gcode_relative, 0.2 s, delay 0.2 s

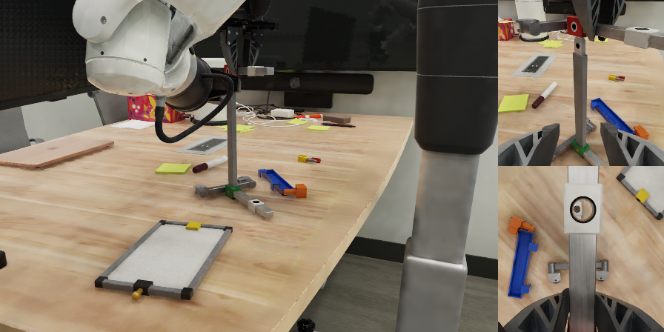R 362 171 258, 3 4 -100, 61 79 5, 16. L 351 313 216, 16 -92 -34, -98 -18 0, 30. Camera 28 880 294, 39 -88 -27, -91 -40 0

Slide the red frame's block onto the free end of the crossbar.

T1 G91 G1 X2.3 Y1.8 Z6.7 A0.2 B-0.2 C-0.1 S0.0
T2 G91 G1 X0.0 Y0.0 Z0.0 A0.0 B0.0 C0.0 S31.4
